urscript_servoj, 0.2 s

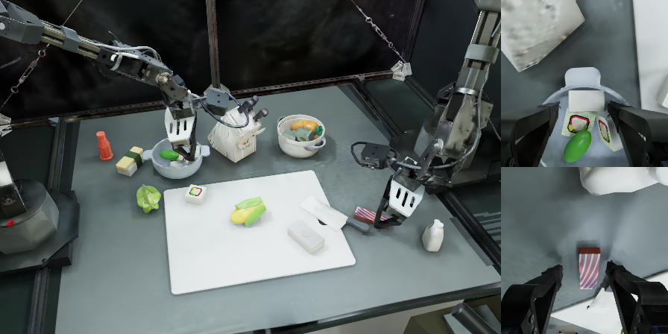R joints 48 -1 54 -37 42 120, -124 -250 19, 25 29 -92, -75 66 1, 52. L joints 21 6 30 1 39 30, 140 112 62, 10 -23 -97, -97 17 -14, 47. Camera -673 174 708, 73 -18 -66, -24 -97 0
servoj([0.8385, -0.0119, 0.9476, -0.6451, 0.7273, 2.0884]) # right
rq_move(46) # right
servoj([0.3620, 0.1117, 0.5251, 0.0256, 0.6761, 0.5190]) # left
rq_move(66) # left

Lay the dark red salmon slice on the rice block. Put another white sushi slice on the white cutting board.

servoj([0.8385, -0.0119, 0.9482, -0.6451, 0.7272, 2.0896]) # right
rq_move(199) # right
rq_move(154) # left
